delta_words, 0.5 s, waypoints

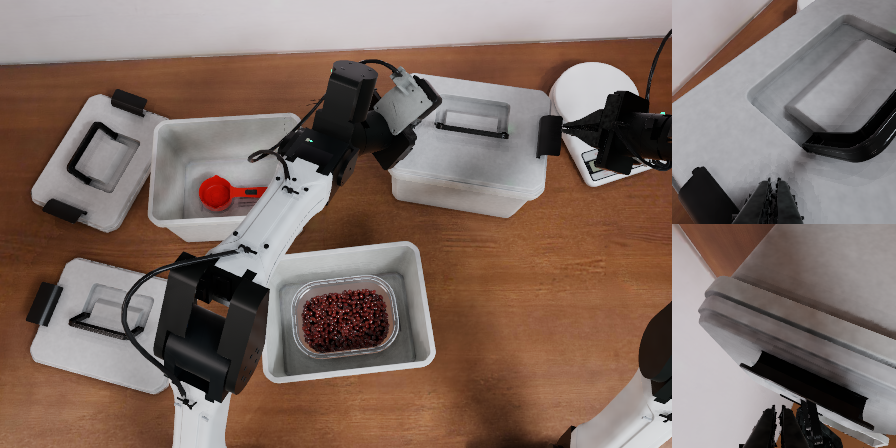R 307 730 399, -57 67 47, -23 43 -88, 0. L 89 755 432, 67 56 48, 54 7 -84, 0. Camera 913, -4 94 33, 100 4 0

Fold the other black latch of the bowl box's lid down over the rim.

R left 1 down 29 near 9 tipnear 2 tipleft 1 L left 1 down 8 near 3 tipnear 1 tipleft 1
